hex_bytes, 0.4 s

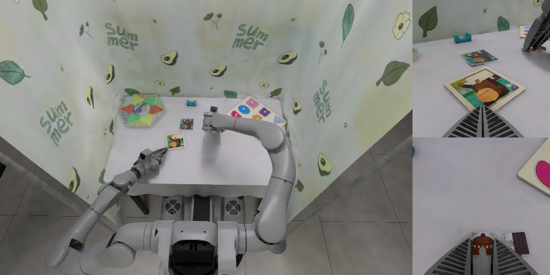R 35 1159 822, 7 86 50, 99 -1 -14, 25. L -234 1158 675, 47 42 78, 85 0 -52, 0. Camera 1177, -1 84 55, 100 1 0

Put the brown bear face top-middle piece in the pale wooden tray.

7FF7FC80280D80380ADB4800800800800800800FFF
